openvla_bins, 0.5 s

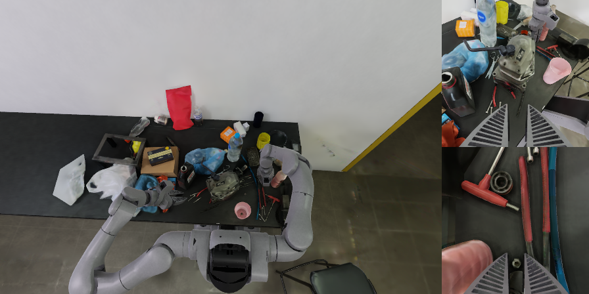R 297 239 1587, 14 55 82, -99 3 15, 21. L -196 256 1222, 52 15 84, 60 63 -49, 26. Camera 1524, 0 -48 -88

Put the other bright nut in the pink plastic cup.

128 127 127 128 128 128 0 128 128 128 128 128 128 57
